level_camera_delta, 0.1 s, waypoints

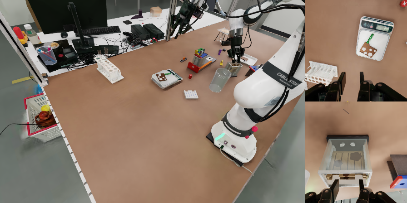R 681 556 942, 17 78 -60, 97 -2 24, 41. L 156 360 852, -34 94 -11, 75 19 -63, 30. Camera 672, 6 75 66, 100 -8 0

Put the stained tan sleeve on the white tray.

R495515501501501502501 L500500500500500500501
